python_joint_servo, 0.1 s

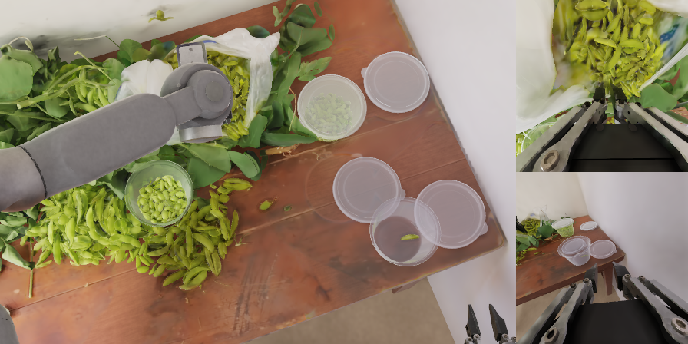R joints -132 70 45 122 26 8 1, 232 -338 116, 87 0 -49, 0 -100 0, 30. L joints -14 -68 73 -75 -141 18 -60, 572 91 60, 26 4 -96, 14 -99 0, 11. Camera 103 6 1284, 29 -1 -96, -2 -100 0
right.servo_j([-2.312, 1.217, 0.781, 2.132, 0.446, 0.146, 0.010])
right.gripper.move(0.030)
left.servo_j([-0.237, -1.179, 1.275, -1.307, -2.466, 0.316, -1.044])
left.gripper.move(0.011)

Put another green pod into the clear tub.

left.servo_j([-0.279, -1.142, 1.260, -1.418, -2.481, 0.302, -1.092])
left.gripper.move(0.007)
